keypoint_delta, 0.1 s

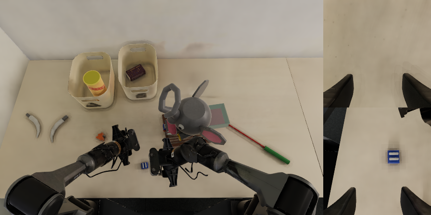R -14 785 126, -45 89 -8, -14 1 99, 48. L -156 860 242, 19 87 46, 30 39 -87, 54. Camera 915, -1 91 42, 100 1 0

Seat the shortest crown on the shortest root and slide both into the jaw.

R484525506503501497501500506 L489481513458514465463521480
